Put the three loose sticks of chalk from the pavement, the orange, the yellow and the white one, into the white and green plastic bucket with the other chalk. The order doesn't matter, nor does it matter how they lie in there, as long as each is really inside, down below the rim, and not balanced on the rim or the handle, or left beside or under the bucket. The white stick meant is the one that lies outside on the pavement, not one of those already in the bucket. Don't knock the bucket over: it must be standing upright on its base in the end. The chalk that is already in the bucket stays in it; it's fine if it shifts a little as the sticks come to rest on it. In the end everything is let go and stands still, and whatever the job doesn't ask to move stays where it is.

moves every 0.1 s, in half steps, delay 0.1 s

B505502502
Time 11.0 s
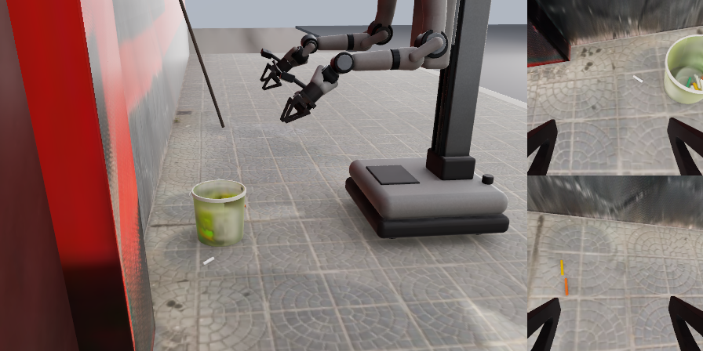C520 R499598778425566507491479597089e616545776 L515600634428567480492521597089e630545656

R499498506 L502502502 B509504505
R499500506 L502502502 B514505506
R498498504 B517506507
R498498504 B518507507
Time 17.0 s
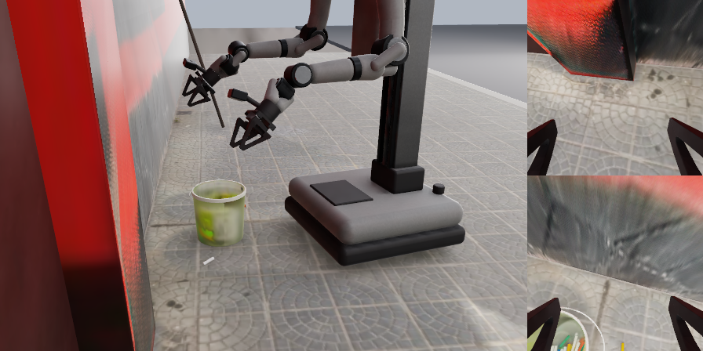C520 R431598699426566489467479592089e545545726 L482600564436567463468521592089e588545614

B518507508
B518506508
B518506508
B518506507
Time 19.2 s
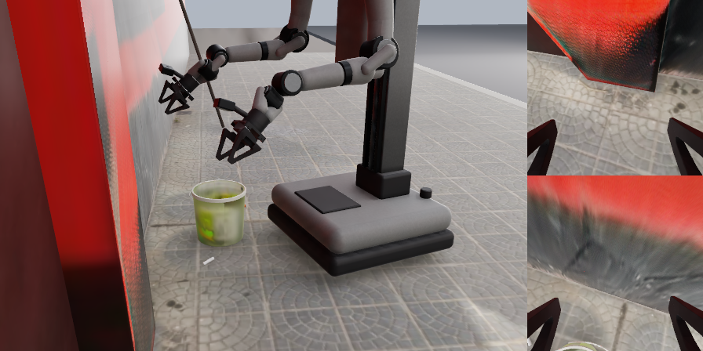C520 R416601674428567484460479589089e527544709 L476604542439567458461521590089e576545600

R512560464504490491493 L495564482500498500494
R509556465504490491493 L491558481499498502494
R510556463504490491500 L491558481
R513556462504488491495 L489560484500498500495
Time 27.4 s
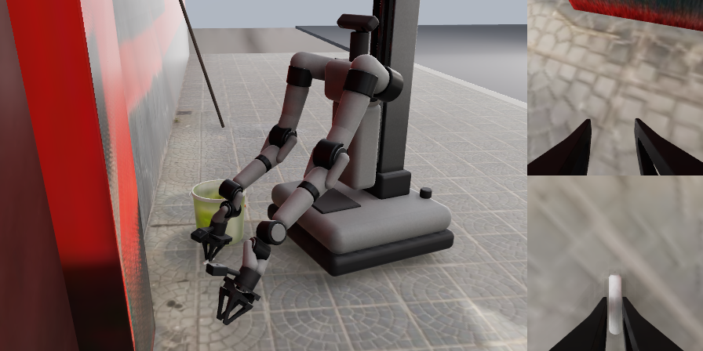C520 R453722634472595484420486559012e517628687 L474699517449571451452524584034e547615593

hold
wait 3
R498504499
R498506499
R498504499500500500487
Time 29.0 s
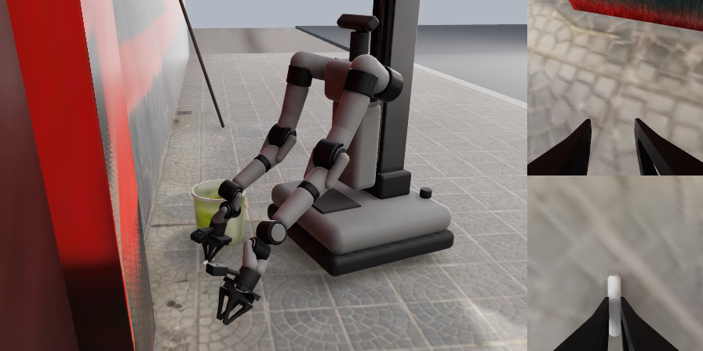C520 R453722634472595484420487559009e517627688 L474699517449571451452524584034e547615593

R499466502503492499491
R502430501506482496491
R500402504508478492491
R494390513510476493491
R496386520511474494491
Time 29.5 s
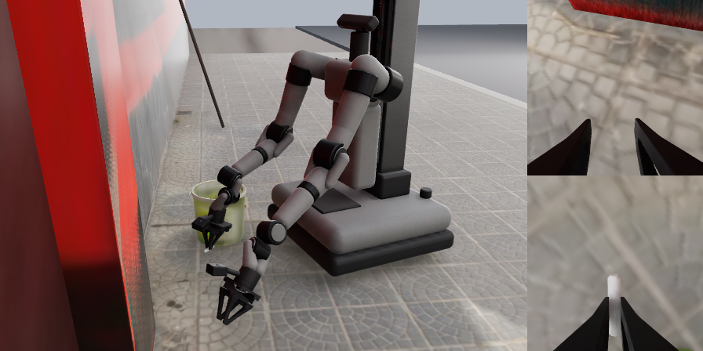C520 R454707633477596484413487547009e513625695 L474699517449571451452524584034e547615593

R498386523511474494491
R497388531510474493491
R495388540510474493491
R498398563511476494491
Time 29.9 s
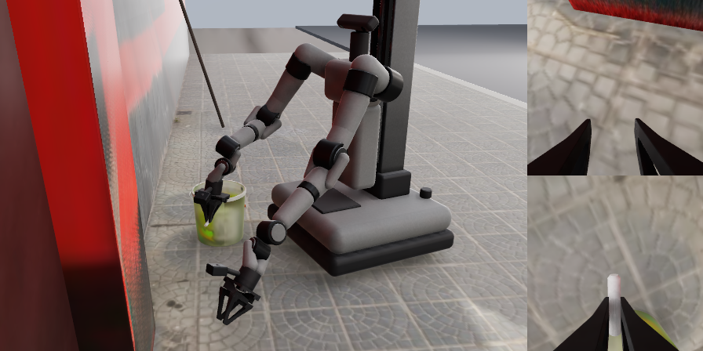C520 R454684636485598485404489527009e503612707 L474699517449571451452524584034e547615593

R500408579511476494491
R502440589511482494492
R500464583511484496492
R508484576507484494492e502428555
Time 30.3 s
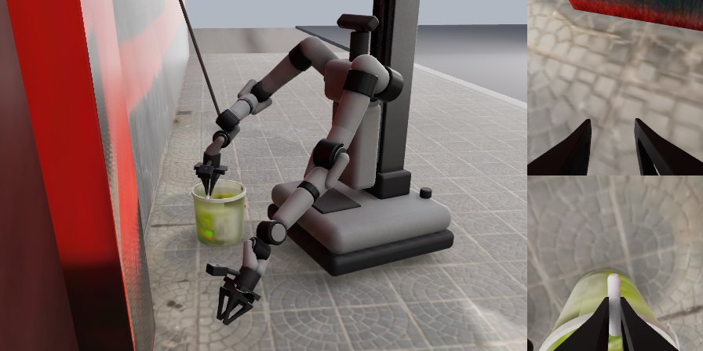C520 R454667649489599490401490511009e497593720 L474699517449571451452524584034e547615593

R512490576507486494492
R504490580506486496492
R503494578506484496492
R505502583509486495492
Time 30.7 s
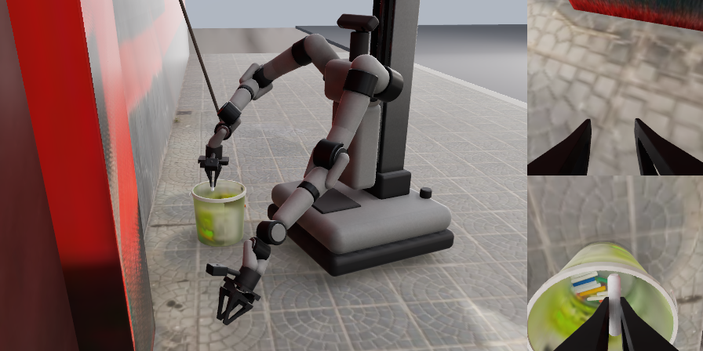C520 R456665663495600492400494498009e499581730 L474699517449571451452524584034e547615593

R507506582509486495492
R505504572506486496492
R505504562505488498492
R506504551505492498492
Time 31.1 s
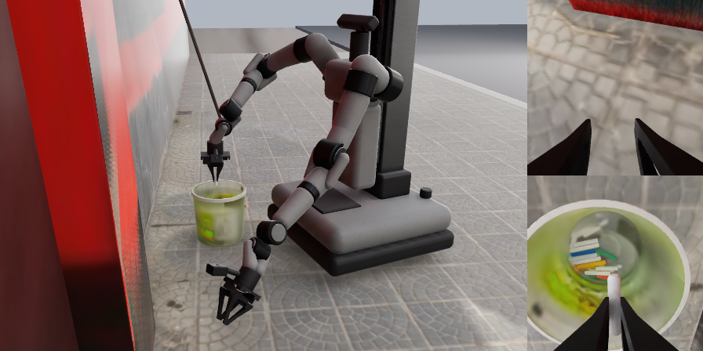C520 R457666678498600496401497487009e503573738 L474699517449571451452524584034e547615593

R507504529
R505502524501496498492
R505504522502494496492
R505506528503496497492
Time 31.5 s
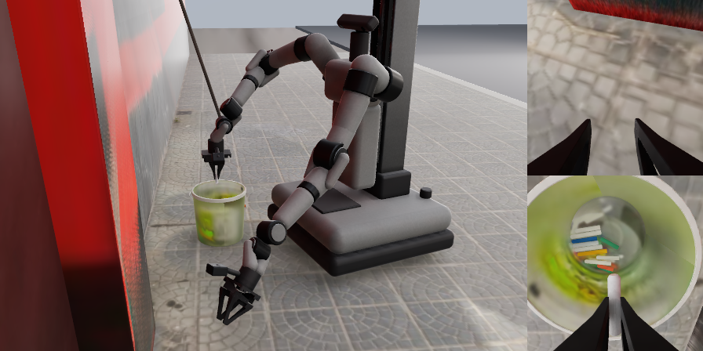C520 R458666683499600497402498483009e505570741 L474699517449571451452524584034e547615593

R503506523503496499492
R505504524
R505504522503498497492
R504504521
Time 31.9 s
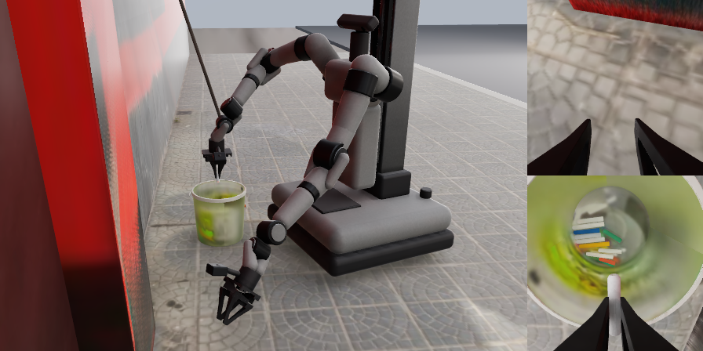C520 R458666687499600498402499480009e507569743 L474699517449571451452524584034e547615593

R503504519503496499492
R504504515
R504504511
R502504505
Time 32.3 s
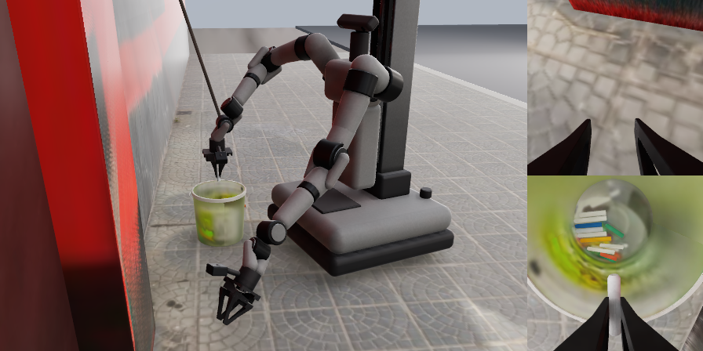C520 R459666689500600499402499478009e507568743 L474699517449571451452524584034e547615593

R502504505
R503504503
R503504503
R503504503
R501502503
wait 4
R496530505
R493558506
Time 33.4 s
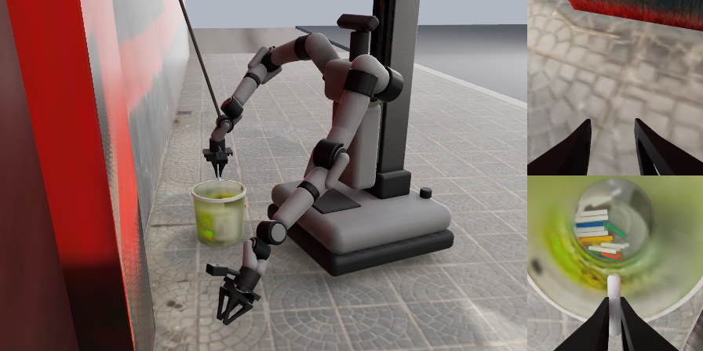C520 R459667690500600499403500478009e507568743 L474699517449571451452524584034e547615593

R497578503499502497492
R503580493
R500574489
R498572490
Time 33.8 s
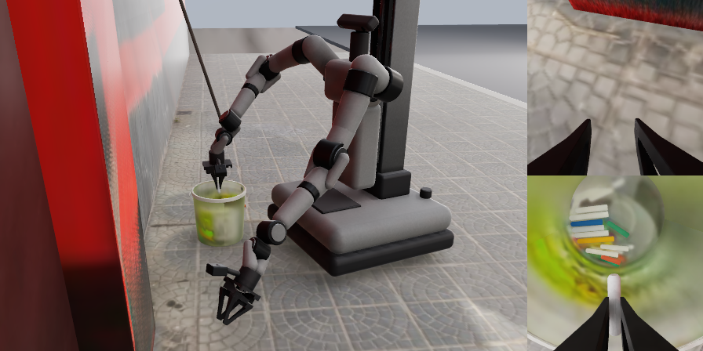C520 R458681692502600500402502479009e506576741 L474699517449571451452524584034e547615593

R501574487
R501576487
R504576486
R503576488
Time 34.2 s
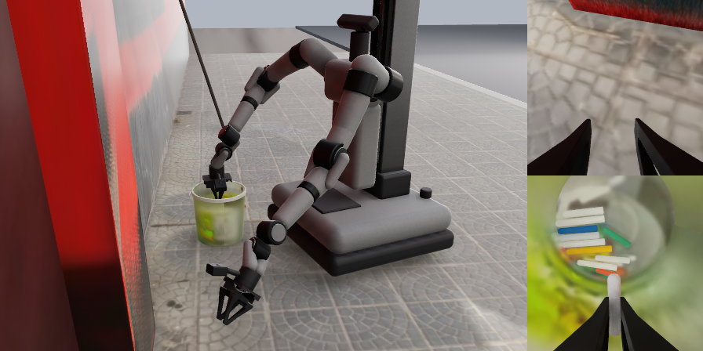C520 R458695692501600500402501479009e504586737 L474699517449571451452524584034e547615593

R503568488
R501558487
R502548486
R501528487
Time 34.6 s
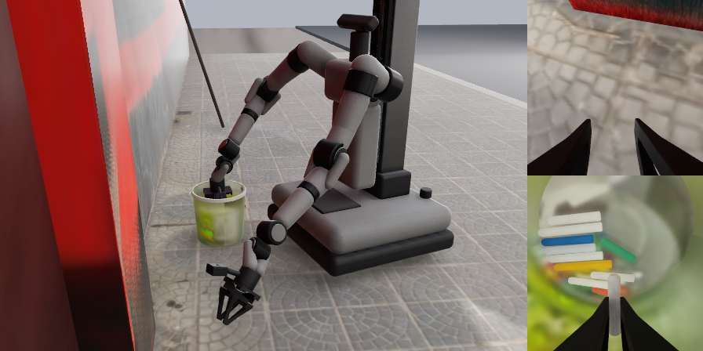C520 R458707692502600500402502479009e504594734 L474699517449571451452524584034e547615593

R501524487
R498524490
R498526490
R502524490
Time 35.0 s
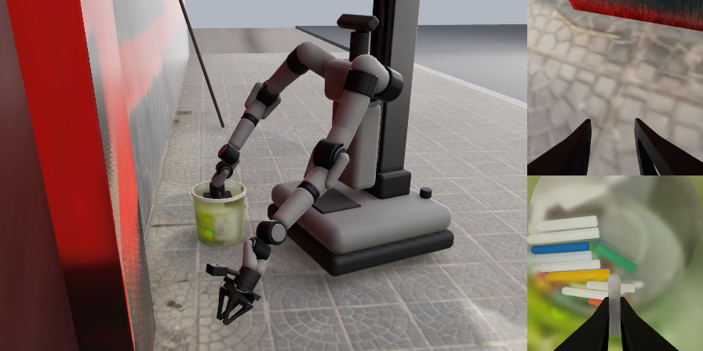C520 R458711692502600500402502479009e505598732 L474699517449571451452524584034e547615593

R500520489
R498518490
R498518490
R500518491
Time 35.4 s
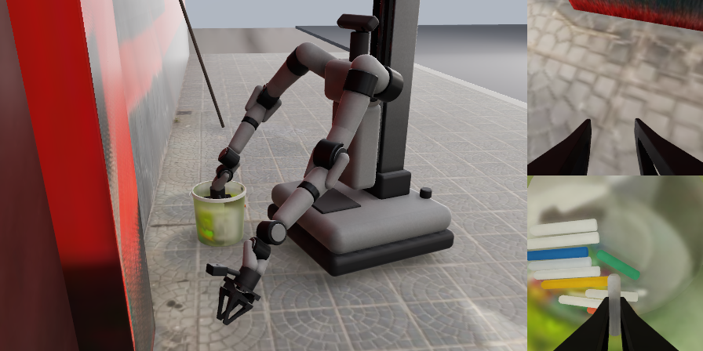C520 R458714692502600500402502479009e505600730 L474699517449571451452524584034e547615593

R499514488497500501516
R499508488497500501516
R498504490497500501513
R498504490
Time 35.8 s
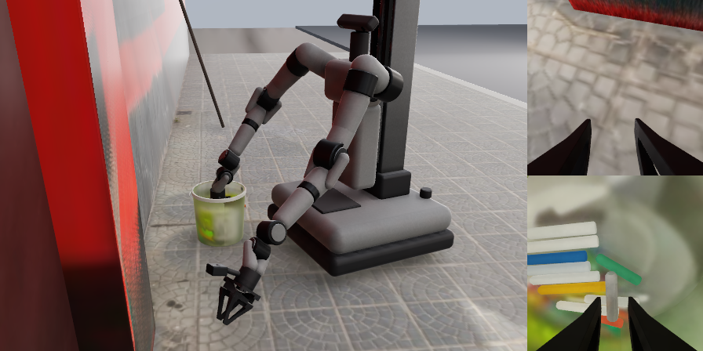C520 R458716692502600500402502478022e505601729 L474699517449571451452524584034e547615593

R500504491
R499504493
R501504494
R500502496
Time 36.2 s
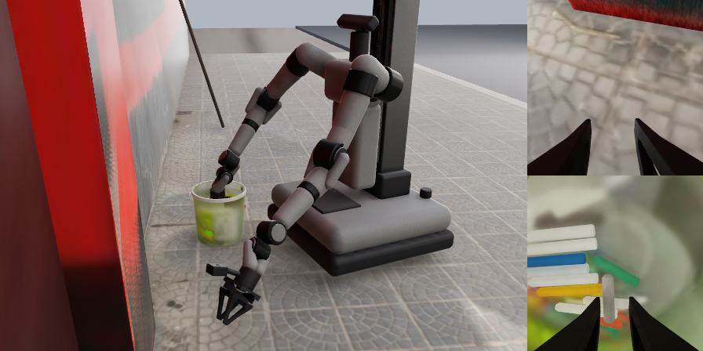C520 R458716691501600499402501478023e505602729 L474699517449571451452524584034e547615593

hold
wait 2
R501486498
R500470500
R498436504
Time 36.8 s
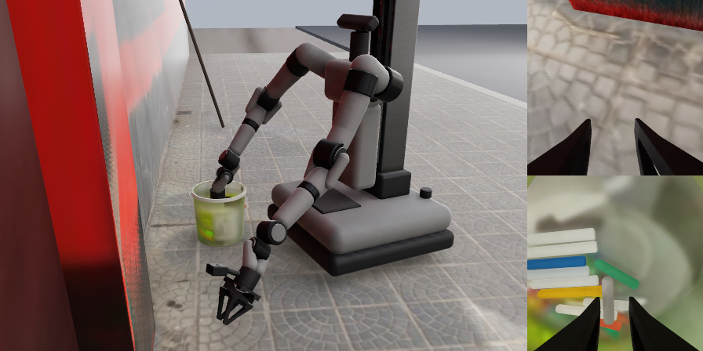C520 R458715690501600498403501478023e505600730 L474699517449571451452524584034e547615593

R494410513
R491392516
R492386518
R497396523502518501500
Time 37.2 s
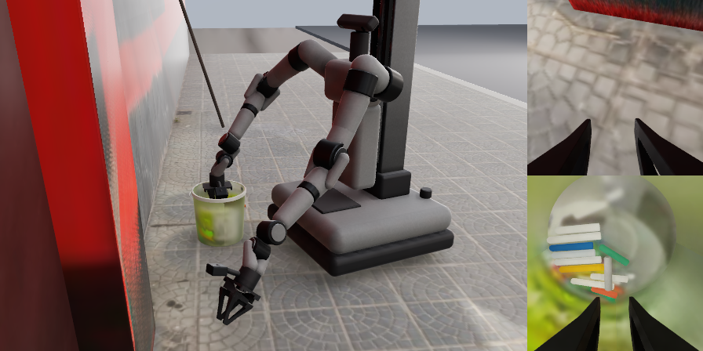C520 R458697689501600497403500477023e504589736 L474699517449571451452524584034e547615593

R498406523502534501500
R502416536501540503500
R504420541499538502500
R503432563499538502500
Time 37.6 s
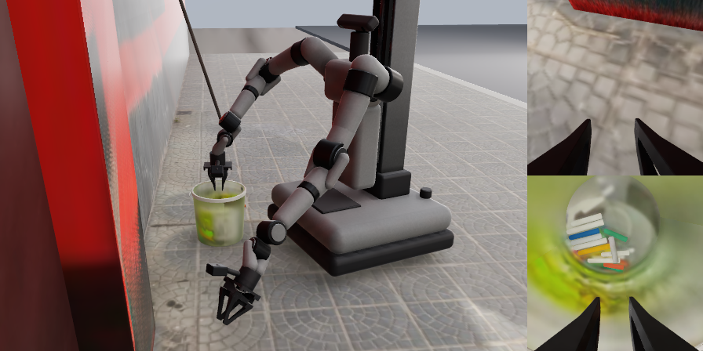C520 R459678692500600496400500498023e507576743 L474699517449571451452524584034e547615593

R502444573499538502500
R512468582502536501500
R512484580502532501500
R517506580500532500500
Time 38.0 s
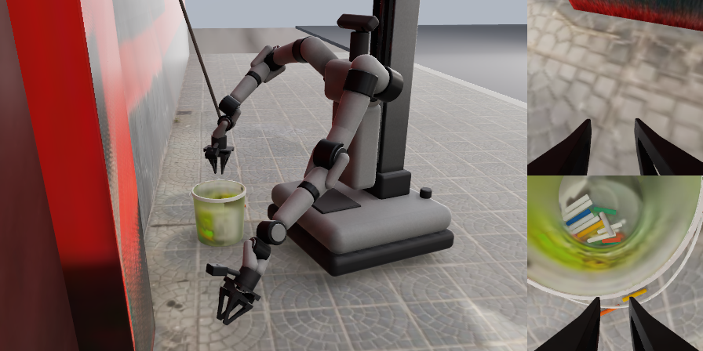C520 R459668704497600495403498523023e512567749 L474699517449571451452524584034e547615593

R518516578500532500500
R516528573498532499505
R512532571498532499505
R513540569500532500500
